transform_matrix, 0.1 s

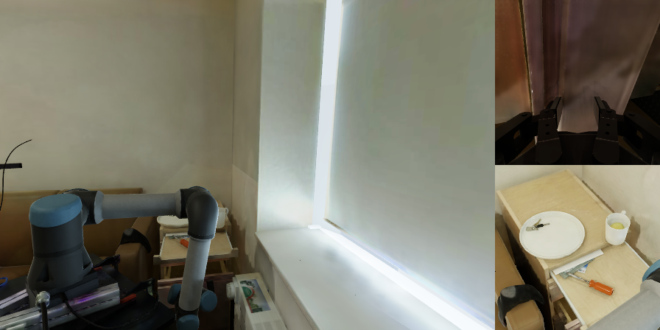R 538 82 -261, 35 86 -38, -14 -35 -92, 39. Camera -208 -836 540, 79 60 -13, 60 -80 2
matrix: 0.927 -0.139 0.348 0.538 -0.375 -0.355 0.856 0.082 0.004 -0.925 -0.381 -0.261; gripper: 0.039

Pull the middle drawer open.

matrix: 0.929 -0.151 0.339 0.526 -0.371 -0.379 0.848 0.068 0.001 -0.913 -0.408 -0.264; gripper: 0.038
